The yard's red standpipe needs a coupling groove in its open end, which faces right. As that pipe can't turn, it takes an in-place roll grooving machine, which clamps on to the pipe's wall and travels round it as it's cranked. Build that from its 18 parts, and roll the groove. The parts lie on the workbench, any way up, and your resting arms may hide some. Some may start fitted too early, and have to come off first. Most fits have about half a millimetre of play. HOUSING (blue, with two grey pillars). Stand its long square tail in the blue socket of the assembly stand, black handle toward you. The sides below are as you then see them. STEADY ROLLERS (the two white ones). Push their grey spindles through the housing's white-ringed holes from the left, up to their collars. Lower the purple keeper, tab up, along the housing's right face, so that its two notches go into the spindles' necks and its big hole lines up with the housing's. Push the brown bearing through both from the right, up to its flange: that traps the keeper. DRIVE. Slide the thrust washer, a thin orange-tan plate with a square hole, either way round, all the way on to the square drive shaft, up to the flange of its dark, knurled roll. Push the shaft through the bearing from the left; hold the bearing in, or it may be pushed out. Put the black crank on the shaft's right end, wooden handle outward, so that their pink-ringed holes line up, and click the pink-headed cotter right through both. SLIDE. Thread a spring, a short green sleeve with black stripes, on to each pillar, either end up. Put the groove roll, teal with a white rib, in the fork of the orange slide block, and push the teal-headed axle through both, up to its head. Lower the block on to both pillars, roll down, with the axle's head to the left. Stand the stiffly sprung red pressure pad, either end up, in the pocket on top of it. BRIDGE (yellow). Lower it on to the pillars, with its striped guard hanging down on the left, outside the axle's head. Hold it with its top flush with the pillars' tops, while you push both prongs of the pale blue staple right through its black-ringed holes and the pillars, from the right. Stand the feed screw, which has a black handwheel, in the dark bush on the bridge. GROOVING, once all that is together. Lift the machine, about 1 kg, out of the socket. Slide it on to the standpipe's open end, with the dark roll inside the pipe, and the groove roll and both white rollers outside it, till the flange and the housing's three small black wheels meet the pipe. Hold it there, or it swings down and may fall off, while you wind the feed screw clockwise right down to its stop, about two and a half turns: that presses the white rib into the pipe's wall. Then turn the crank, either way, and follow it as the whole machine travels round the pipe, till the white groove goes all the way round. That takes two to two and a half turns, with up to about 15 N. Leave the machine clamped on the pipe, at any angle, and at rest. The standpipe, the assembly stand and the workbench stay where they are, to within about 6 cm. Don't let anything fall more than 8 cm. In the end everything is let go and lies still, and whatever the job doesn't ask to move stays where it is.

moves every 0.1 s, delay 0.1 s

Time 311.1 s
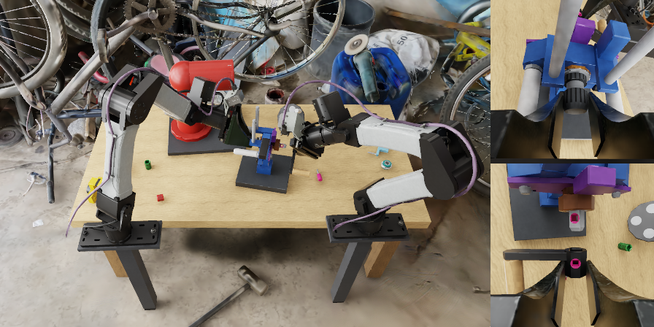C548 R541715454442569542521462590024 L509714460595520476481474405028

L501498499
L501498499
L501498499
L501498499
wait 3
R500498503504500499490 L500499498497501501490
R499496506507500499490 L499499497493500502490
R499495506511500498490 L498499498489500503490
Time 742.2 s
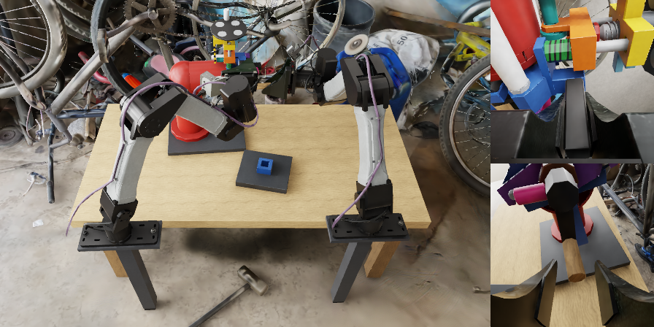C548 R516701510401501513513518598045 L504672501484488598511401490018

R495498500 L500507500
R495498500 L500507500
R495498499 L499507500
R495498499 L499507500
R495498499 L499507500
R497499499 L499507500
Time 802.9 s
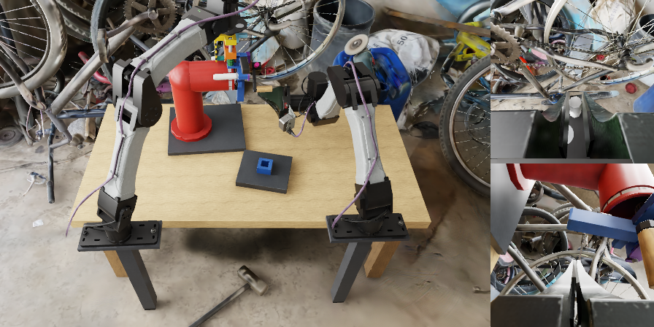C548 R508716509400502500498403474000 L487642525490515598599498510015

R488519500511508501500 L497504499
R497519504503508500500 L497504499
R507513509500508499500 L497504499
R513508512500508499500 L497504499
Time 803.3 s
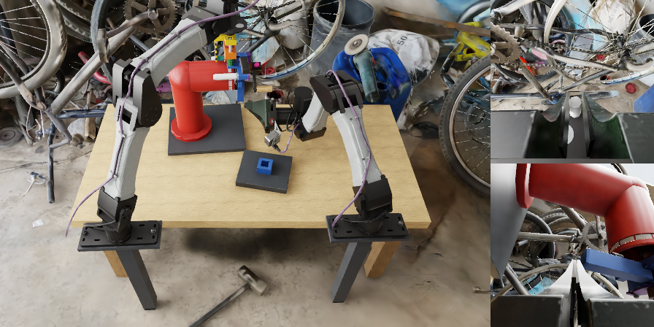C548 R501720506400501501498405469000 L487642525490515598599498510015

R515505512500507499500 L497504499
R515505511499506499500 L497504499
R514505510499505499500 L497504499
R514506510499505499500 L497504499
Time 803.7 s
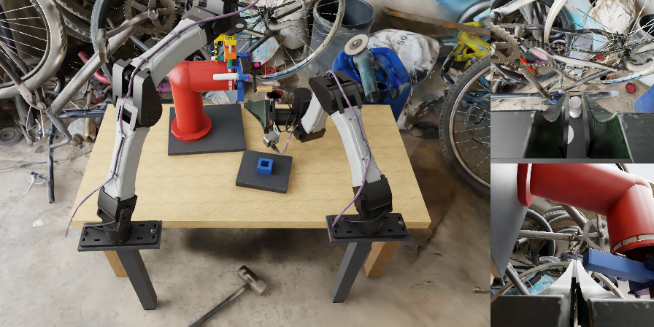C548 R502720507400501503498405468000 L487642525490515598599498510015

R513506509499505499500 L497504499
R511505507499504499500 L497504499
R509504506499503499500 L497504499
R505502504 L497504499
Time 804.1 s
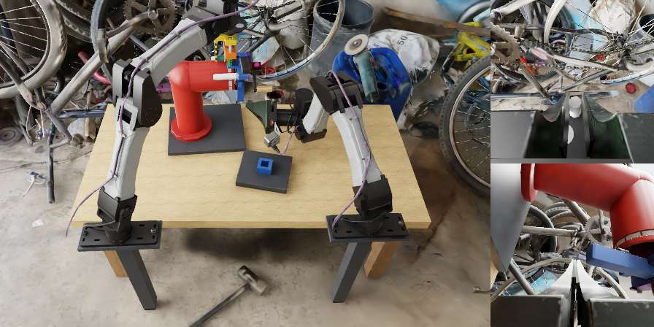C548 R504721508400502507496405468000 L487642525490515598599498510015

R501502501 L497504499
L497504499
R500502499 L497504499
R500502499 L497504499
R500502499 L497504499
L497504499
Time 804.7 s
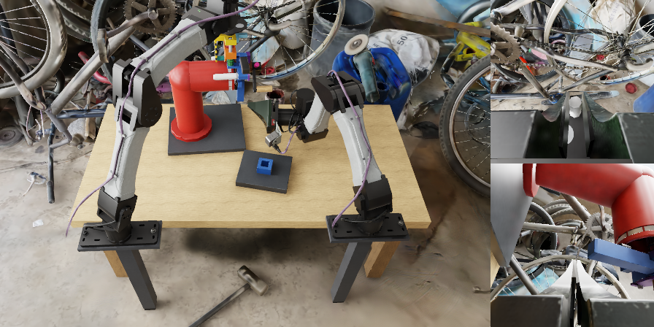C548 R505721508400502507496405468000 L487642525490515598599498510015

L497504499
L497504499
L497504499
L497504499
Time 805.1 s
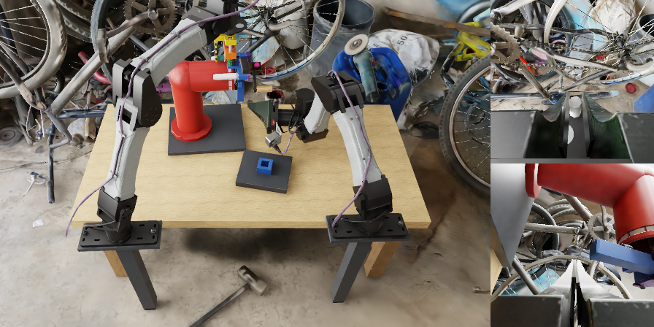C548 R505722508400503507495405470000 L487642525490515598599498510015

L497504499
R504500492494497499500 L497504499
R508501483488495499500 L497504499
R523498472473494498500 L497504499
R534486464463494500500 L497504499
R547476481453499503500 L497504499
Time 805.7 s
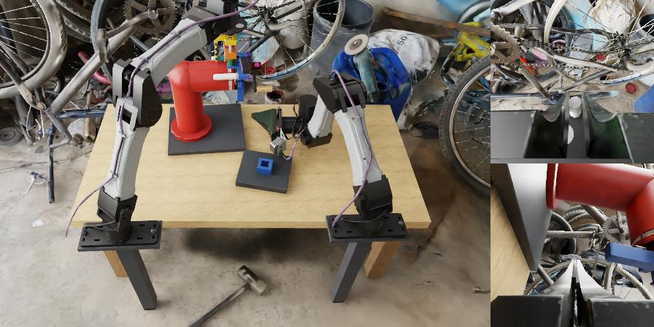C548 R514728499400508504492400500000 L487642525490515598599498510015

R553475500447503505500 L497504499
R550487514441505506500 L497504499
R545498516436504506500 L497504499
R527506518433500507500 L497504499
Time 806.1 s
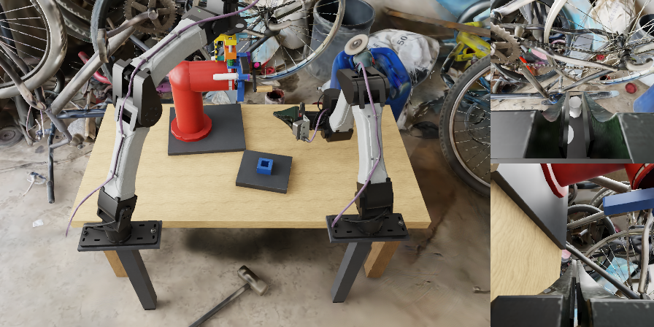C548 R530726503401506511500411546000 L487642525490515598599498510015

R514507525434497507500 L497504499
R490516529433494506500 L497504499
R473531526428491504500 L497504499
R459526521426492501500 L497504499
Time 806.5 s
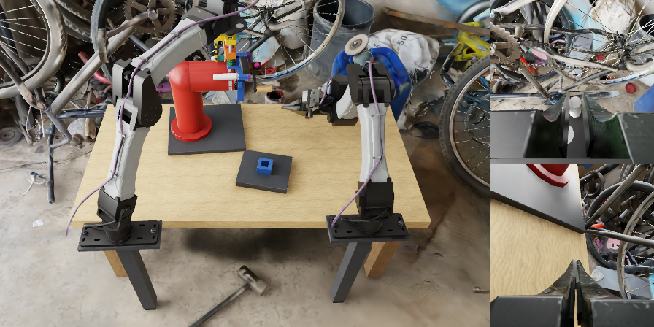C548 R531730519400505507505458591000 L487642525490515598599498510015

R447512515427493499500 L497504499
R439485506430496497500 L497504499
R439470504432499494500 L497504499
R443459498437502493500 L497504499
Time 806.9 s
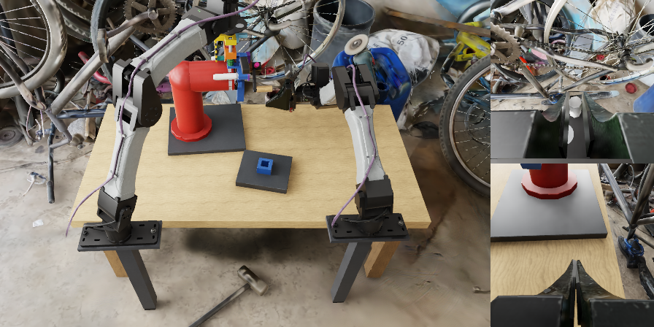C548 R516726524400508498499509600000 L487642525490515598599498510015

R446452495442504493500 L497504499
R457461490453502494500 L497504499
R465465490464500496500 L497504499
R478477494478498499500 L497504499
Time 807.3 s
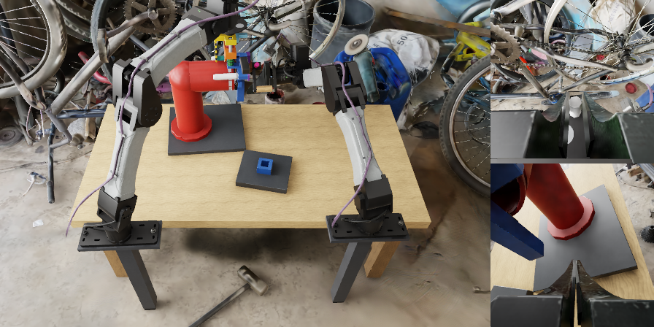C548 R500712523401511495502552585000 L487642525490515598599498510015

R488489497487497500500 L497504499
R493499497492498500500 L497504499
R494502496494498500500 L497504499
R494499496496498501500 L497504499
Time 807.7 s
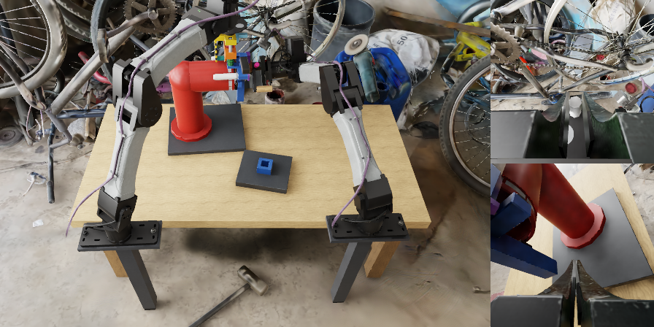C548 R499711523401511495502559581000 L487642525490515598599498510015

R494498496497497501500 L497504499
R494498497498497501500 L497504499
R494498497 L497504499
R495496496 L497504499
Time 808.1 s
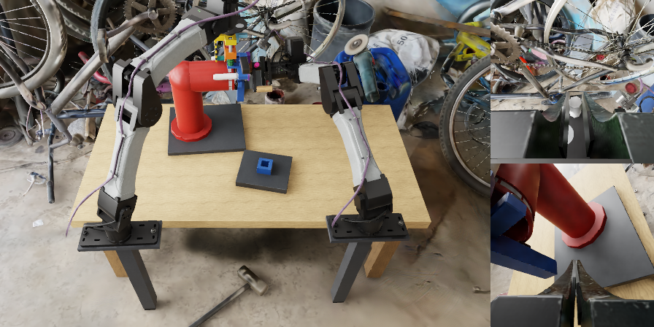C548 R499711524401511494502561580000 L487642525490515598599498510015

R496496496 L497504499
R497496498 L497504499
R499497500 L497504499
L497504499
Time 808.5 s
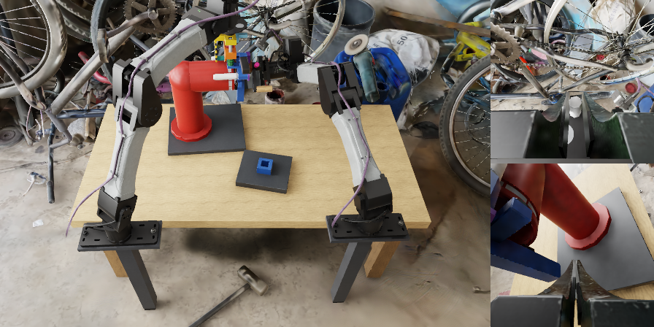C548 R498710523401510492500560580000 L487642525490515598599498510015

R501502500 L497504499
R501502500 L497504499
R501502500 L497504499
R501502500 L497504499
R501502500 L497504499
R501502500 L497504499
R501502500 L497504499
R501502500 L497504499
R509503500 L498504499497499501490
R517504500498500499500 L499505499497499502490
R525504500 L500504500497499502490
R531503500 L501504501
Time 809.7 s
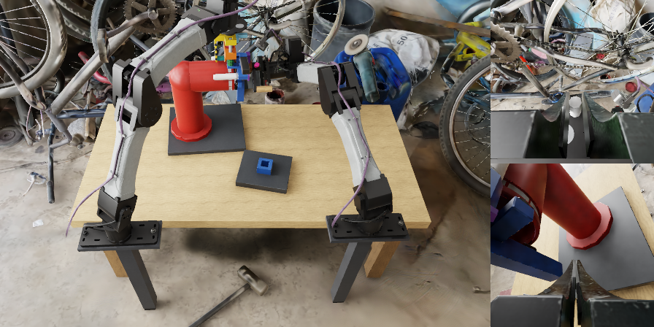C548 R499711522401511490499562579000 L487642524490516598600499510015

R534500503 L503504502
R533496503 L503503502
R528488504506501502500 L504503502
R523479506510502503500 L505503502
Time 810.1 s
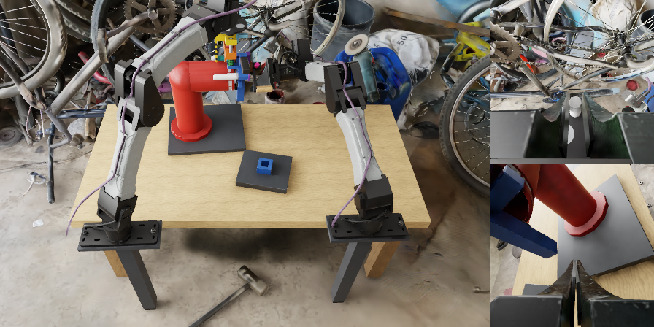C548 R509714523401511492501564577000 L487642525490518598600500510015

R521466507515504504500 L506501503
R520450509521505505500 L508500503501499499490
R522428508527507506500 L507500503
R524413507531509507500 L507500502
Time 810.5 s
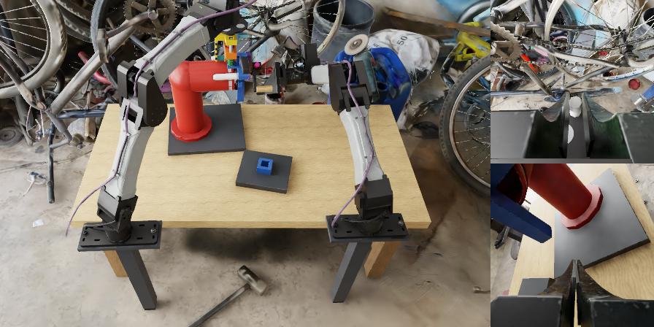C548 R513713523401510496503561579000 L487642525489518598599501511015

R531402499533512507500 L506500502
R537398494534514508500 L506500502
R543396485534516508500 L507500502
R546395480534517508500 L506500502
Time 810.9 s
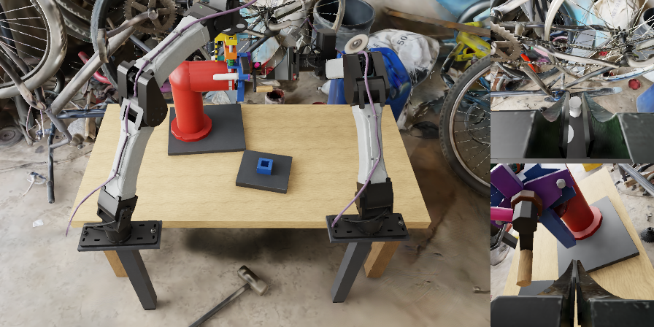C548 R525689518400503508509540591000 L487642525489518598599501511015

R548395472534518508500 L506500502
R548395467534518509500 L506500502
R546403463532518508500 L506500502
R543410461530517508500 L506500502
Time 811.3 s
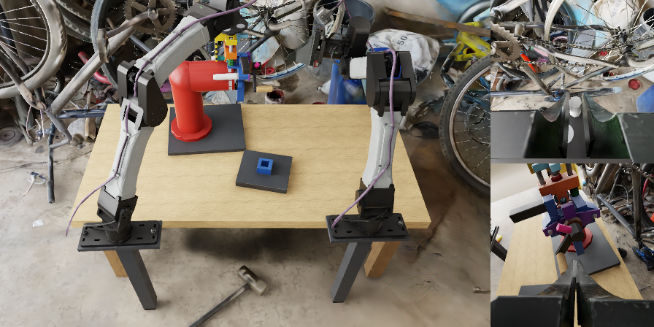C548 R539664507403493522520517596000 L488642525489518598599501511015

R536425464525515507500 L506500502
R529437468520513506500 L506500503
R521455477514510505500 L506500502
R515467484509509505500 L506500502
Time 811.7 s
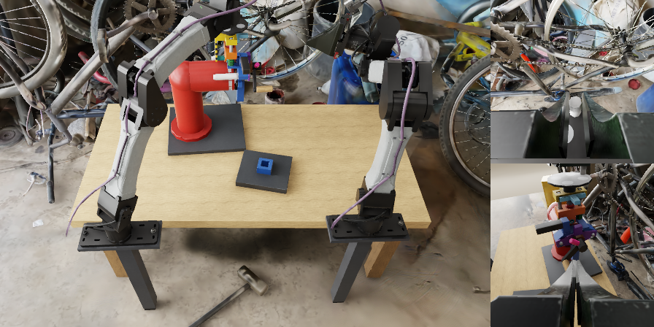C548 R547652499405488528527504596000 L488642525489518598599501511015

R510475491507507504500 L506500503
R508479494506507504500 L506500503
R507478495506507504500 L506500503
R506478495506507504500 L506500503
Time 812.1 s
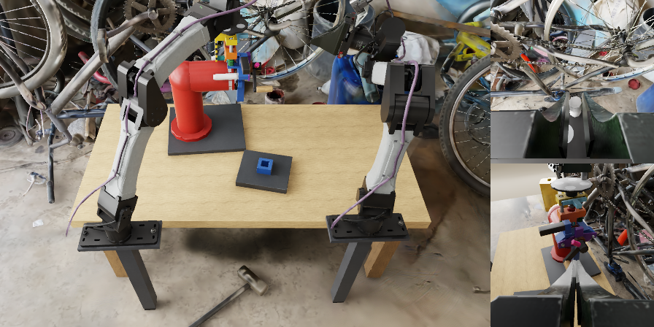C548 R548651498405487528528504596000 L488642525489518598599501511015

R506478495507507504500 L505500502
R506477495507506503500 L504500502
R505480496507505503500 L504500502
R504486499505504502500 L504500502
